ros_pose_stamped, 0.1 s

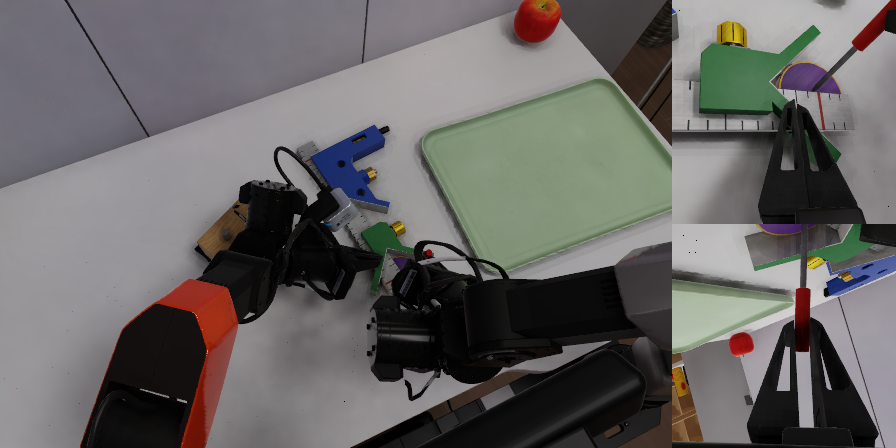R 246 -108 85, 71 -24 -66, 55 78 31, 8. L 288 -58 35, -19 -85 -49, -91 -4 41, 0. Camera 91 90 687, 38 -17 -91, -40 -92 0
right_pose: {position: {x: 0.2461, y: -0.1081, z: 0.0849}, orientation: {x: 0.333, y: 0.848, z: 0.021, w: 0.411}}
right_gripper: {position: 0.0084}
left_pose: {position: {x: 0.2885, y: -0.0578, z: 0.0350}, orientation: {x: 0.688, y: -0.521, z: 0.212, w: 0.459}}
left_gripper: {position: 0.0000}

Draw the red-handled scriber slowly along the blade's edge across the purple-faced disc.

right_pose: {position: {x: 0.2390, y: -0.1083, z: 0.0850}, orientation: {x: 0.330, y: 0.852, z: 0.022, w: 0.406}}
right_gripper: {position: 0.0000}
left_pose: {position: {x: 0.2882, y: -0.0570, z: 0.0292}, orientation: {x: 0.698, y: -0.518, z: 0.202, w: 0.451}}
